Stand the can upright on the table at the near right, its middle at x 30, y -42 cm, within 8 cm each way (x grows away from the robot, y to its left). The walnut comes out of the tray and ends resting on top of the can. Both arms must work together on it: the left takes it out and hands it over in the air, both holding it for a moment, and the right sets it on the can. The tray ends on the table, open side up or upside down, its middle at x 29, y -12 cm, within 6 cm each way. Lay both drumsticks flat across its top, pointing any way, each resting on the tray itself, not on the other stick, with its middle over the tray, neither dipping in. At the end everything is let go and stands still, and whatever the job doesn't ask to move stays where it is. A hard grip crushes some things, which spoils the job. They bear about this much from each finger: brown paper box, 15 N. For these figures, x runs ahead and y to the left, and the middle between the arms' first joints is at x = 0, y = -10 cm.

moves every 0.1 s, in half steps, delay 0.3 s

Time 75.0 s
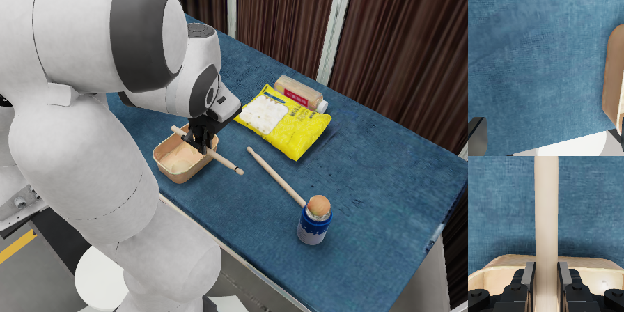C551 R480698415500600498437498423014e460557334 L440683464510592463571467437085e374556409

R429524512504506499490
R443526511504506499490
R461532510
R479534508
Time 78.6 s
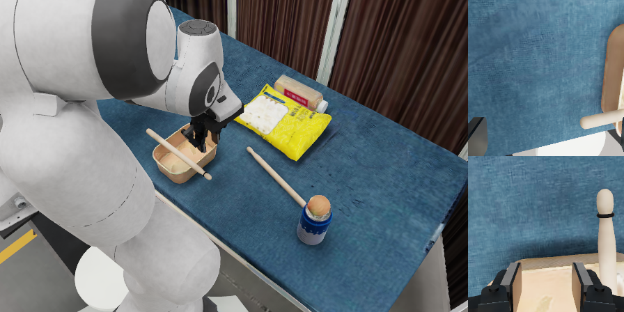C551 R484696416501600501426502433034e457557331 L440683464510592463571467438085e374556409

R574508494499500504500
R587508497499502506500
R572508502
R576510503499502506500
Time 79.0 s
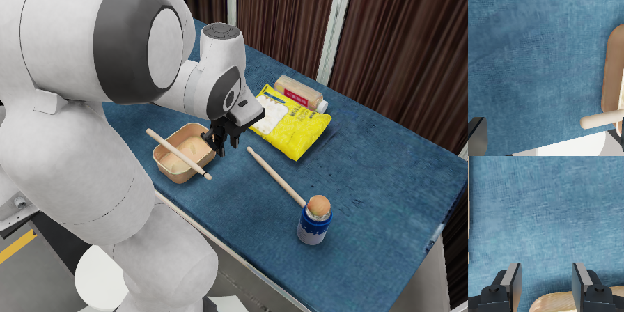C551 R495696412502600500424502435034e460556332 L440683464510592463571467438085e374556409

R572510504
R572510504499500504500
R568510503
R554510506501498504500
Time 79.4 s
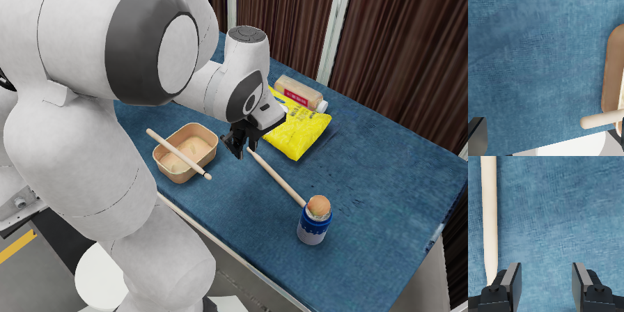C551 R507696410502600500421501438034e464557334 L440683464510592463571467438085e374556409

R544508506
R538508507501498504500
R534506508
R532506506
